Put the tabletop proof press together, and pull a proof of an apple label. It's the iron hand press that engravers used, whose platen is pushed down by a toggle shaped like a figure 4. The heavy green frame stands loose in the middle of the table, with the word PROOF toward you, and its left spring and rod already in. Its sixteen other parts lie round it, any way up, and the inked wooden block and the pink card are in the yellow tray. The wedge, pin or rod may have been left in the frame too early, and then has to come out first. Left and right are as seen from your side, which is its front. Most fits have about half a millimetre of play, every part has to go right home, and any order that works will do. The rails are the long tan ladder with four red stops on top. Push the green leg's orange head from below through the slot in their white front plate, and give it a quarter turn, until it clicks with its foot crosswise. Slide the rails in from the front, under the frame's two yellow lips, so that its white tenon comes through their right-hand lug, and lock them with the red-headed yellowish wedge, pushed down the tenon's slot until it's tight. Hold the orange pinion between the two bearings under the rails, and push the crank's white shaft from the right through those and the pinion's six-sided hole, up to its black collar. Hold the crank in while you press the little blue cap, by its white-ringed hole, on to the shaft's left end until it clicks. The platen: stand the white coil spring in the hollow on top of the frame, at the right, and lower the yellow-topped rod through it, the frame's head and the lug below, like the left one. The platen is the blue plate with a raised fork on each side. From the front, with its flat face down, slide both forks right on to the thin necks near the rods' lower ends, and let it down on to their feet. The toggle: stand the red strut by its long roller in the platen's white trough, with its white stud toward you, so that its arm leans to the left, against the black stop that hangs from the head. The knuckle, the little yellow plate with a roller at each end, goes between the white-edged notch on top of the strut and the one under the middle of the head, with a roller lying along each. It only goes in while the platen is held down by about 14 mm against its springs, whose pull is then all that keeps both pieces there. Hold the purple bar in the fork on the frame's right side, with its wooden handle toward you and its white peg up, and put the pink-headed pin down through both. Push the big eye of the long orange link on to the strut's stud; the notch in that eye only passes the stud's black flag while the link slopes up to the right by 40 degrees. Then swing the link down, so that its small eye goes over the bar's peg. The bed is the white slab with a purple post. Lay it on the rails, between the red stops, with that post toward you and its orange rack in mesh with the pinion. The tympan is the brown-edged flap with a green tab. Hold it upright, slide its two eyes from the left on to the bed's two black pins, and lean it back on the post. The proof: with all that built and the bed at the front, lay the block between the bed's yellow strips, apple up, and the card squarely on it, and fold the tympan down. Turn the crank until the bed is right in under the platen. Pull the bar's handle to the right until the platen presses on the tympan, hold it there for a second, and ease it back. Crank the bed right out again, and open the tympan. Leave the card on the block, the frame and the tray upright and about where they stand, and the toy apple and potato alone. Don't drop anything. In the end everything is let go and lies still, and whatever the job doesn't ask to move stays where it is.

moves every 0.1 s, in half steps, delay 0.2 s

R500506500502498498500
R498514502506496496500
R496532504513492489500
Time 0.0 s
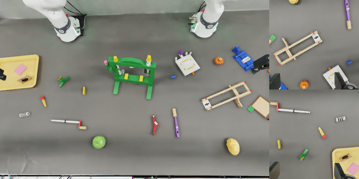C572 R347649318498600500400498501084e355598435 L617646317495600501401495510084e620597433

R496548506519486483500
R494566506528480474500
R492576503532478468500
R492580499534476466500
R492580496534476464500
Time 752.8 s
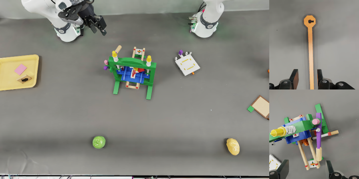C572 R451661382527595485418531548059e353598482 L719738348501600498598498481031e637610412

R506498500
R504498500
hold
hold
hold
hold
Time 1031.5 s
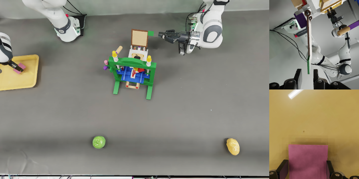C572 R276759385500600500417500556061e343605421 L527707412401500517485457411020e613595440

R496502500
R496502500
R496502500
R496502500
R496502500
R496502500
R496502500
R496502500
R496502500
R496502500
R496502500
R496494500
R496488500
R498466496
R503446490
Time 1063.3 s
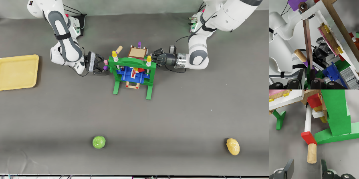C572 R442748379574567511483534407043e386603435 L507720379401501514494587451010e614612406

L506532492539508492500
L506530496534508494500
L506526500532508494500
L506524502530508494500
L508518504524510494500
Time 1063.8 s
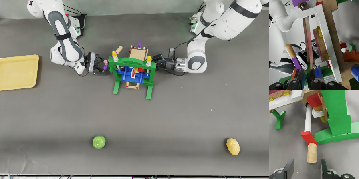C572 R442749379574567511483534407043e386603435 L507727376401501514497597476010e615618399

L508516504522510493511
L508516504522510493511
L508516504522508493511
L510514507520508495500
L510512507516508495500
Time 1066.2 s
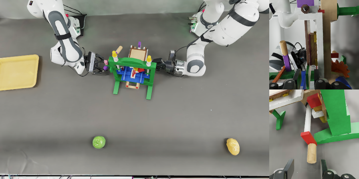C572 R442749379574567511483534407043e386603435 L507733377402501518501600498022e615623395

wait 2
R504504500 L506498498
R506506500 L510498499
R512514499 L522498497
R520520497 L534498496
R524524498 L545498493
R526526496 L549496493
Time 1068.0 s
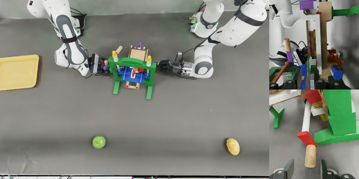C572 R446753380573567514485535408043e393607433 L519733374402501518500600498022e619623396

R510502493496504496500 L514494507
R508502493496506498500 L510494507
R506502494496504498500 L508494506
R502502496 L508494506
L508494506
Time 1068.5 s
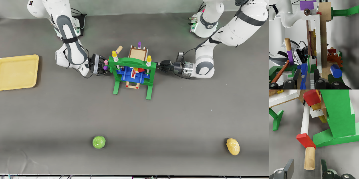C572 R447753379574566513484536408043e394607433 L520733373402501518500600498022e620622396

L508494506
L506496504
L502496502
hold
L496500500
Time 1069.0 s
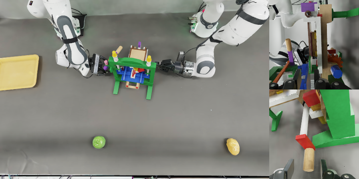C572 R447754379574566512484534408043e394608433 L522733374402501518501600498022e620621397

L496500500
L496500500
hold
hold
hold
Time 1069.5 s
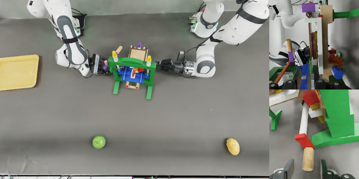C572 R447754379574567512484534407043e394608433 L521732374402501518501600498022e620621397

L500504498
L500504498
L498504498
L498504500
L498504500
L498504500
L498504500
L498504498
L498504498
R502498502 L498504498
R506500502 L498504498
R510506503 L498504498
R514510503 L498504498
R512510501
R512514499
R512518497
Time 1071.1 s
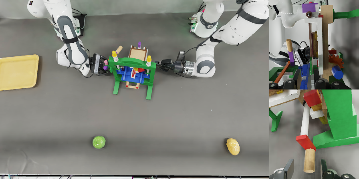C572 R448754379574566512484534407043e394608433 L521732374402501518501600498022e621621397

R510520497
R510522495
R508524495
R506526492
R504526492
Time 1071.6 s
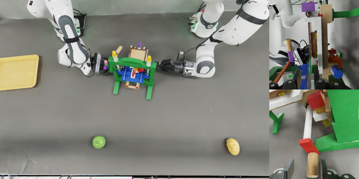C572 R450754380575565511484535408043e395608433 L521733374402501518501600498022e621621397

R503526492
R501524492
R501522492
R501520492
R501520492
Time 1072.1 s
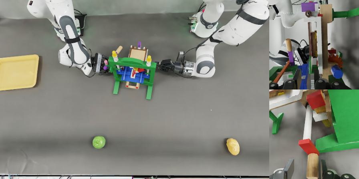C572 R451755381575565511484535408043e396609433 L521733374402501518501600498022e621621397

R501520492
R500516496
R502510498
hold
R504496502
R502492504
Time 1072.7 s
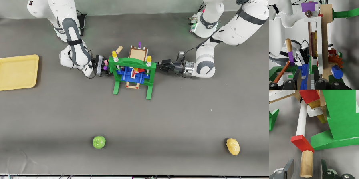C572 R451758379573567511483534407043e398611432 L521733374402501518501600498022e621621397

R502492504
R500492504
R500492502
R498494502
R498494502
R498494502
R498494502
R500494504
R500494504
R500494506
R500496506
R498498506
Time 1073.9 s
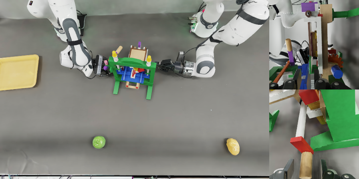C572 R451758379574566511484534407044e399611432 L521733374402501518501600498022e621621397

R496500504
R496500502
R498500500500500500460
R498500500500500500460
R500502500500500500460
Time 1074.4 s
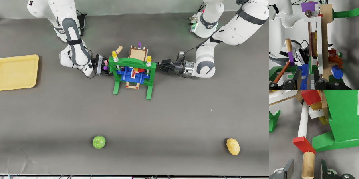C572 R451757380574566511484534408043e398610433 L521733374402501518501600498022e621621397

R500502500500500500474
R500502500500500500481
R500502500500500500481
R500502500500500500481
hold
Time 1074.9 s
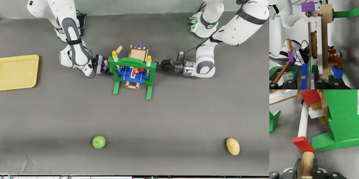C572 R451757380574566511484534408019e398610433 L521733374402501518501600498022e621621397

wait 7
R500502502
R500502504
R501504512
R503502518
R504500526
R506496534
R506488538
R505480542
R505474540
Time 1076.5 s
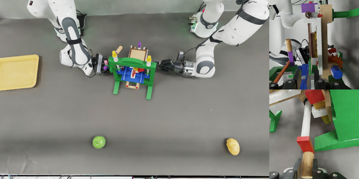C572 R451757381575565511484534408019e397610433 L521733374402501518501600498022e621621397

R506468538
R504462530
R504458526
R503456518
R501452512
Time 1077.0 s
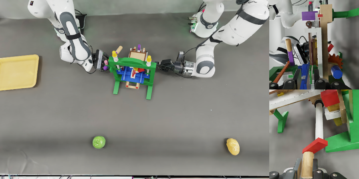C572 R452754386575566511484533407019e393606436 L521733374402501518501600498022e621621397

R500450504
R500448498
R499450490
R497452484
R495458482
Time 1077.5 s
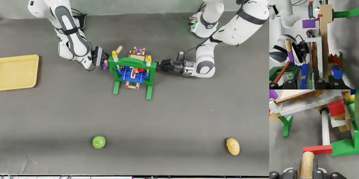C572 R452748387575566510483533407019e387602439 L521733374402501518501600498022e621621397

R495462480
R495470482
R497476484
R499482488
R499484488
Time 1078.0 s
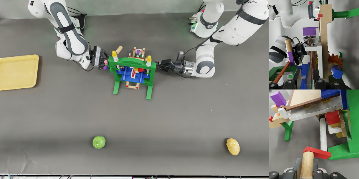C572 R452743385575565510483534407019e382601440 L521733374402501518501600498022e621621397

R499486490
R499486490
R499486490
R499486490
R499486490
R499490492
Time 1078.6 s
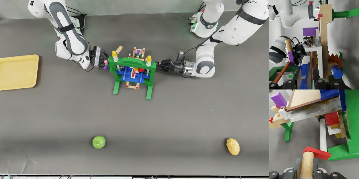C572 R452742384575565511483534407019e382600440 L521733374402501518501600498022e621621397

R500492496
R500494498
R500494500
R500496500
R500494498
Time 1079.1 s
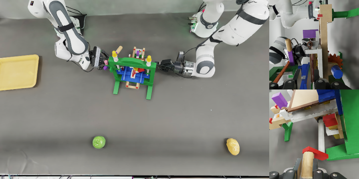C572 R451741383574566511484534408019e381600440 L521733374402501518501600498022e621621397

R500492494
R499490486
R497490480
R496490470
R494492464
R493498455
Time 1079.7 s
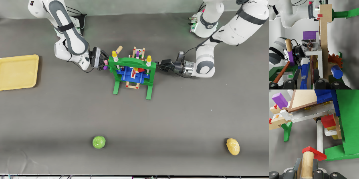C572 R451741382573567512484534407019e381600440 L521733374402501518501600498022e621621397

R491502447
R492510443
R492520441
R492530441
R492538443
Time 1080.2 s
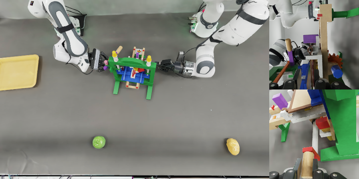C572 R450740379573567512484534407019e382601439 L521733374402501518501600498022e621621397

R493548449
R493556455
R494562464
R496564472
R498566476
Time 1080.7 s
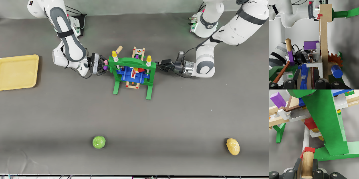C572 R450743374574566513484536408019e386603436 L521733374402501518501600498022e621621397

R499560480
R499560486
R501562490
R500562494
R502562496
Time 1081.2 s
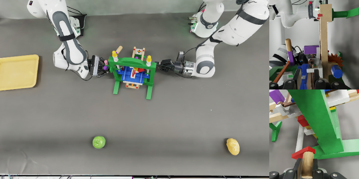C572 R449746372574566513484536408019e390605434 L521733374402501518501600498022e621621397

R502562498
R502556498
R502552498
R502550498
R502548498
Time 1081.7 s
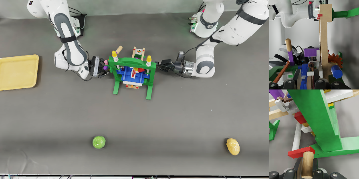C572 R449748372574566512483535408019e392607433 L521733374402501518501600498022e621621397

R502548498
R502546500
R500540500
R500530500
R500520500
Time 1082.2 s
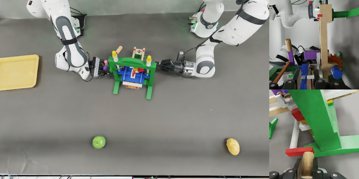C572 R450751372575565511484534407019e394608431 L521733374402501518501600498022e621621397

R500520500
R500520500
R500516500
R500514500
R500510500
R500504502
R500502502
R500498502
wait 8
R500498502498502504524
R500498502498502504524
R500498502498502504524
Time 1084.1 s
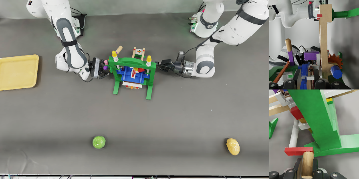C572 R450751372576564512485535408019e395609431 L521733374402501518501600498022e621621397

R496498502498502504514
R494498500
R496496500
R496494502
R498492502
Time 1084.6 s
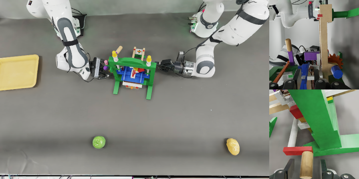C572 R450752372575565511484534407042e395609431 L521733374402501518501600498022e621621397

R496492504
R496492504
R496494504
R498496506
R498498506
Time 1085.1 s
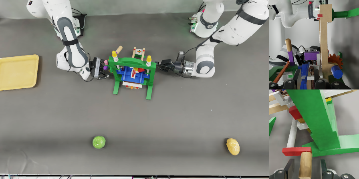C572 R450752371575566510484533407042e395609431 L521733374402501518501600498022e621621397

R500498506
hold
hold
hold
hold
